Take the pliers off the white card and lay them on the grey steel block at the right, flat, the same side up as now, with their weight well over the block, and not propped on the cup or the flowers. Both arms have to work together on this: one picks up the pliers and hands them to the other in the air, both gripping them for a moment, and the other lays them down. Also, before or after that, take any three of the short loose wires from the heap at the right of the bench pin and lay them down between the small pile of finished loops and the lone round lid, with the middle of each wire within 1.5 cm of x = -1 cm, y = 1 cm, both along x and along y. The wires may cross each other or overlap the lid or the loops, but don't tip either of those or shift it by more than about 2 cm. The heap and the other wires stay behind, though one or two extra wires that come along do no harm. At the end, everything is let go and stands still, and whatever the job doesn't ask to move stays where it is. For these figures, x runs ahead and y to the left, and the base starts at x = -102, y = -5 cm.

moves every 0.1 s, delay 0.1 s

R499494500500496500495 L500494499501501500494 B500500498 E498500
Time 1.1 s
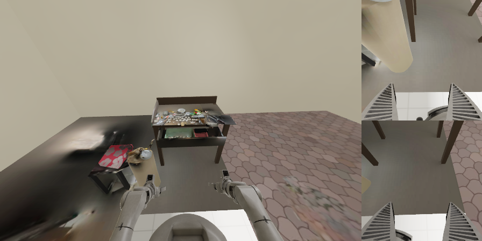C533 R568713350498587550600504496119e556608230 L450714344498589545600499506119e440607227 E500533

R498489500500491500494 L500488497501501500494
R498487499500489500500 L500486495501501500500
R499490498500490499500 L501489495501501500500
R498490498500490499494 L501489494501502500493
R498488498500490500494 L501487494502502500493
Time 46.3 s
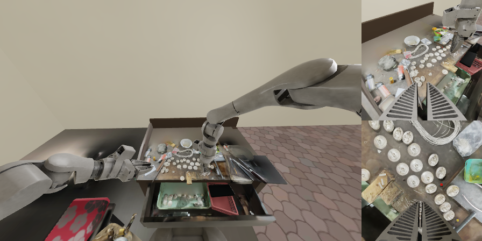C533 R537665349499600499574501567005e590526318 L459628335546573550573501432019e385553216 E500533

R501501501
R501501501
R502501501
R502501501
R501501501500500499495
R501500501500500500495
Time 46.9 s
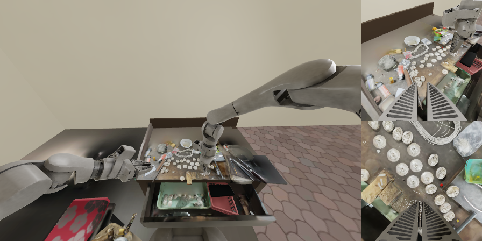C533 R537665349499600499574501567003e590527318 L459628335546573550573501432019e385553216 E500533

hold
hold
hold
R500497500
R500495500
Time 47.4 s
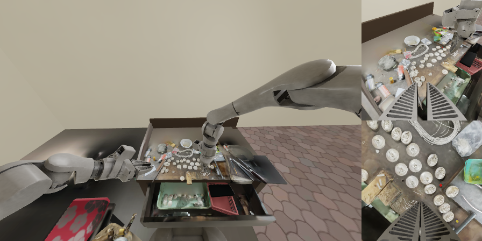C533 R538665349499600499574501567000e590527318 L459628335546573550573501432019e385553216 E500533

R500490500
R500485500
R499483501
R499488502
R498493502
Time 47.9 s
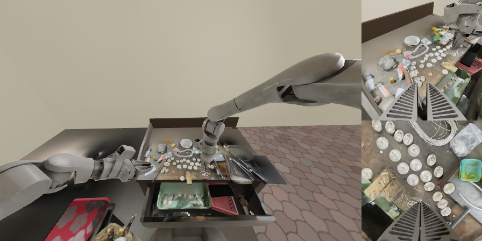C533 R538660349500600499574501568000e591524317 L459628335546573550573501432019e385553216 E500533

R498497500
R498498500
R498498501
R498498501
R499498501
hold
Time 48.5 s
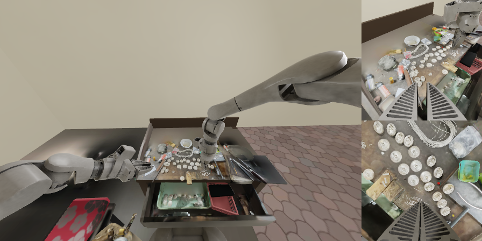C533 R538659349499600499574501568000e591523317 L459628335546573550573501432019e385553216 E500533

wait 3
R499499500500500500532
R498499501500500500532
R499499502500500499523
R499500501500500499505
hold
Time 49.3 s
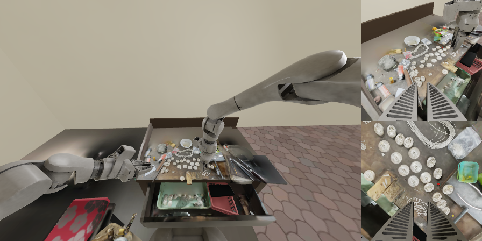C533 R537659349500600499574501567031e591523317 L459628335546573550573501432019e385553216 E500533

hold
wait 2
R499501502500499501500e500500500
R497501506502495501500e498497500
R495501512504489501500e495494501
R491501514505484502500e492490502
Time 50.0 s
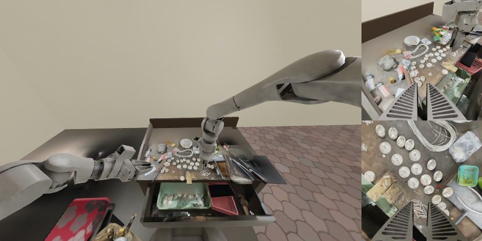C533 R536659352499600501569500572032e589521318 L459628335546573550573501432019e385553216 E500533

R489500513504481502500e491487502
R488498510504477502500e489485502
R489497506502474501500e488484501
R492497499500472500500e488483501
R498497495499473498500e488484501
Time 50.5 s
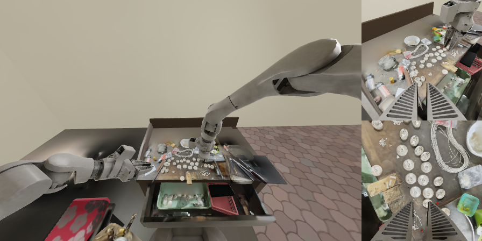C533 R531659356495600504539498592032e585516318 L459628335546573550573501432019e385553216 E500533

R504497490498475497500e489485500
R507497489497478496500e491487500
R508497490497483496500e492490500
R506498494498490497500e495494500
R504499497499495499500e498497500
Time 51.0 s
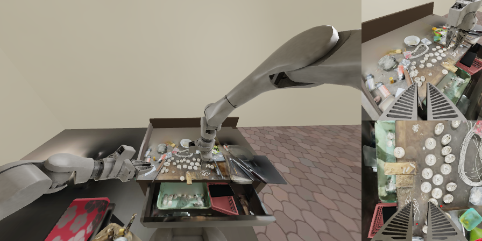C533 R533658352500600499504501600032e581510318 L459628335546573550573501432019e385553216 E500533

R502500499
hold
hold
hold
hold
hold
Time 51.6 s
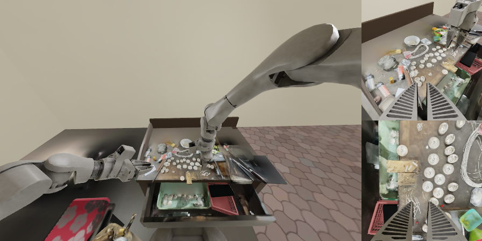C533 R533658352500600499501501600032e580510318 L459628335546573550573501432019e385553216 E500533

R500500501500499500500e499500500
R496500504501495501500e500501500
R491501508502489502500e501502500
R488501509502484503500e502504500
R486502507501480503500e503505500
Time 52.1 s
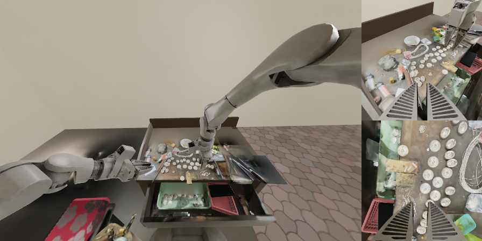C533 R531658355498600501486498599032e581510318 L459628335546573550573501432019e385553216 E500533

R488503504501477502500e504506500
R491504500500475502500e504506500
R494504496499475501500e505506500
R500504494499475499500e504506500
R505504494499477497500e504506500
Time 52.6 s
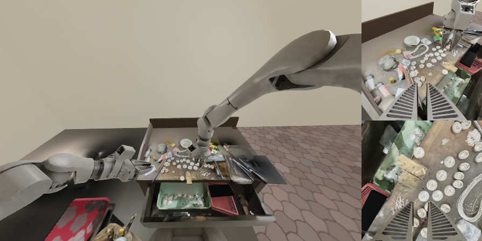C533 R527659355497600501444498583032e582512318 L459628335546573550573501432019e385553216 E500533

R507504494499481497500e503506500
R507504495499485497500e503504500
R504502496499491498500e501503500
R501501498500497500500e501502500
hold
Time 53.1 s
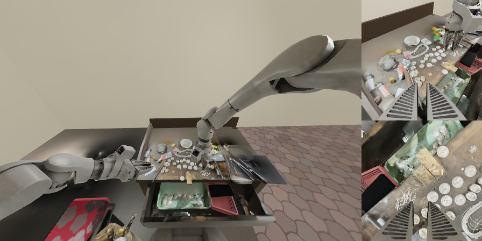C533 R530660353502600500427501569032e583514319 L459628335546573550573501432019e385553216 E500533

hold
hold
R499500502
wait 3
R499502501500500500468
R499504501500499500468
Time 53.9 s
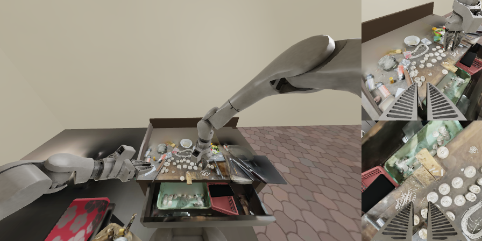C533 R530660353501600500427501569014e583514319 L459628335546573550573501432019e385553216 E500533

R499506500500499500486
R498506499
R498505499
R499504500
R499504500
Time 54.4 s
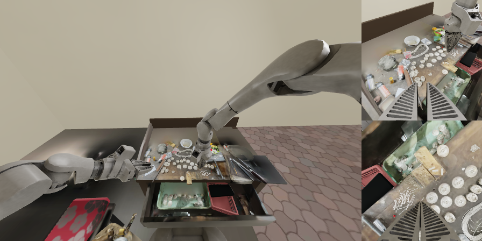C533 R530662354501600500427501568000e583516319 L459628335546573550573501432019e385553216 E500533

R499504500
R498504499
R498503499
R499503499
R499503499
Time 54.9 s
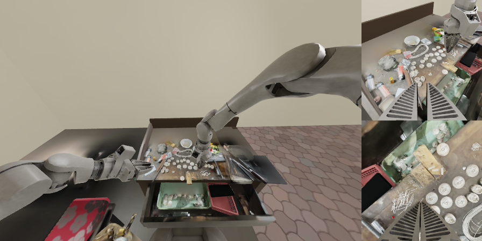C533 R530664354501600500427501568000e582517319 L459628335546573550573501432019e385553216 E500533

R499504499
R499504499
R499503498
R499503498
R500503499
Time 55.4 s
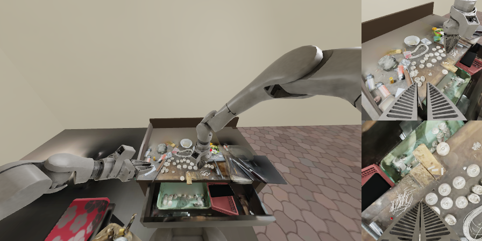C533 R529665354501600500427501568000e582518319 L459628335546573550573501432019e385553216 E500533

R500503499
R500502499
R500502499
R499502499
R499501498
R500501498
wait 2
R500501498499493500500
R499501497499487500500
R500501495499485500500
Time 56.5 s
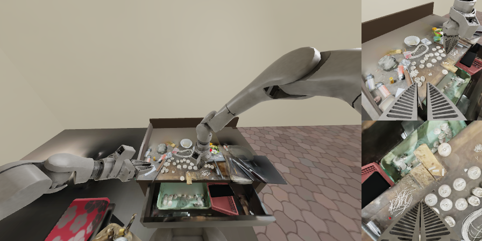C533 R529666354501600501421500561000e582518319 L459628335546573550573501432019e385553216 E500533

R500501495500485500500
R501501494499486500500
R501500494499486499500
R501501494499485499500
R501501495499485500500
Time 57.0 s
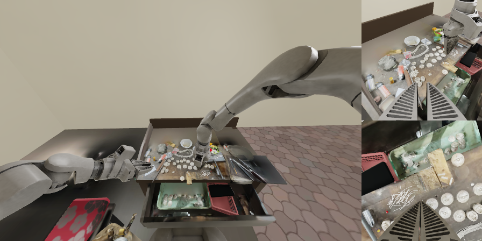C533 R528666353501600501409500541000e581517320 L459628335546573550573501432019e385553216 E500533

R501501496499491500500
R501501496
R502498497
R502496497
R501491496499500500532
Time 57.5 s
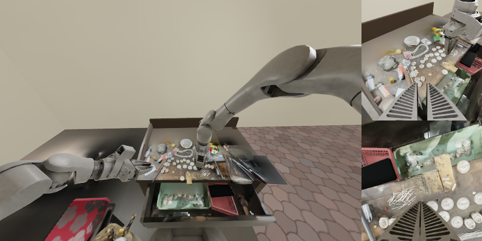C533 R528665352501600501405500531000e580516320 L459628335546573550573501432019e385553216 E500533

R500486497500501499532
R499483497500501499524
R499487499500501500505
R500493500
R500498500
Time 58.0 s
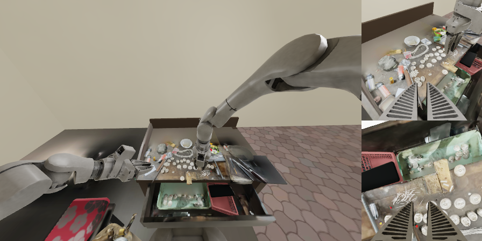C533 R528660351501600501405501531032e580512319 L459628335546573550573501432019e385553216 E500533

hold
hold
R497498501500502501500e500499500
R490498505501508503500e501501500
R481497512503516505500e502503500
R477497516503523506500e503505500
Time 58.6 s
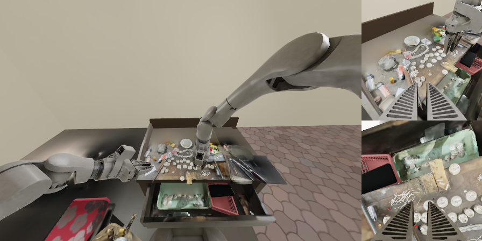C533 R525659352499600501408498539032e581512319 L459628335546573550573501432019e385553216 E500533

R481497516502529506500e503506501
R489498515501533505500e504506500
R499499511500534503500e505506500
R510500503499534500500e505507500
R518501494497532497500e505507500
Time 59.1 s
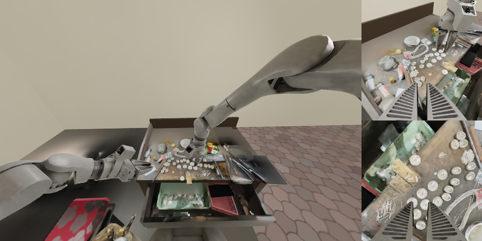C533 R519657359493600506446491584032e582515319 L459628335546573550573501432019e385553216 E500533

R522502486495528496500e504507500
R522503482494524495500e504506500
R519502482495518495500e503505500
R513501487497510497500e502503500
R506501494499504499500e502500500
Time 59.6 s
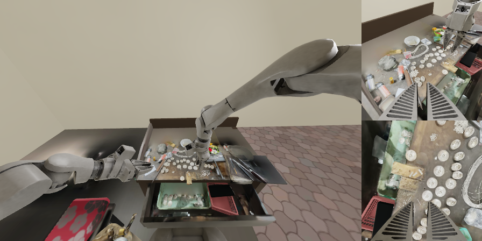C533 R528658352500600500479500598032e584517319 L459628335546573550573501432019e385553216 E500533

R502501499
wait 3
R500500500e500500500
R498501501500504501500e500500500
R494502502500508502500e500501500
R492502506501512503500e500502501
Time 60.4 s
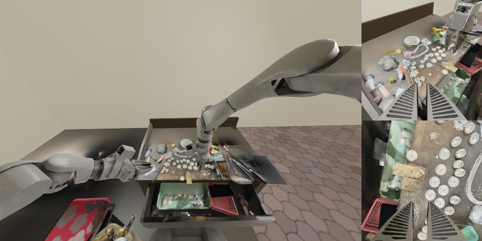C533 R528658351500600499485501599032e584517319 L459628335546573550573501432019e385553216 E500533

R491503506501515504500e500503501
R491503508502518504500e500503501
R493503509502520504500e500504501
R495503508501521503500e500505501
R497503508500523502500e499506501
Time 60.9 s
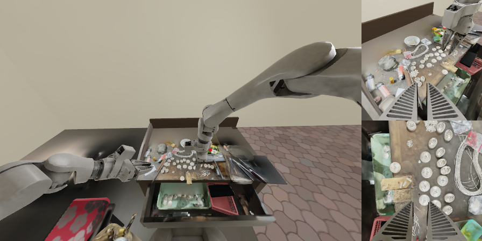C533 R524659354493600502515499599032e584518319 L459628335546573550573501432019e385553216 E500533

R500503507500524501500e499506501
R504502504500523500500e499505501
R506502501499522499500e499505501
R507502499498521498500e499506501
R507501496497519497500e498506501
